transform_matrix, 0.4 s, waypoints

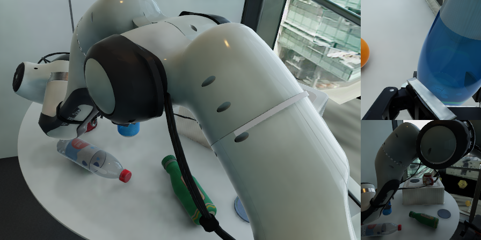R 690 219 70, 38 -70 -60, -88 -48 0, 65. Camera -123 217 702, 77 -14 -62, -12 -99 8
matrix: 0.289 -0.879 0.379 0.690 -0.529 -0.477 -0.702 0.219 0.798 0.003 -0.603 0.070; gripper: 0.065

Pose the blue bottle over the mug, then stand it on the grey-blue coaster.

matrix: 0.410 -0.902 0.136 0.662 -0.774 -0.423 -0.471 0.157 0.482 0.089 -0.872 0.185; gripper: 0.025
